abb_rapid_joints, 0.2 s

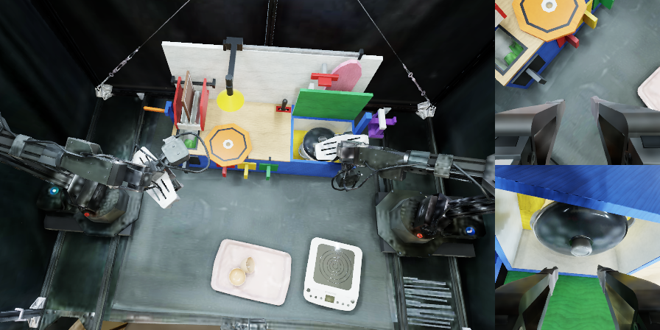R joints -22 -13 43 -42 44 -98, 219 -203 138, 57 14 -81, -25 97 0, 41. L joints -12 -33 37 21 70 -55, 22 220 227, 28 -34 -90, -78 -63 -1, 25. Camera -230 26 990, 38 1 -93, 6 -100 1
T_ROB_R: MoveAbsJ [-22.1,-12.8,43.5,-42.3,43.9,-98.2], vmax, fine, tool0;
T_ROB_R: g_MoveTo 40.9;
T_ROB_L: MoveAbsJ [-11.6,-32.9,36.6,21.2,70.4,-55.1], vmax, fine, tool0;
T_ROB_L: g_MoveTo 25.3;

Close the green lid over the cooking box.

T_ROB_R: MoveAbsJ [-21.5,-19.2,35.9,-33.7,55.4,-107.5], vmax, fine, tool0;
T_ROB_R: g_MoveTo 40.2;
T_ROB_L: g_MoveTo 26.3;
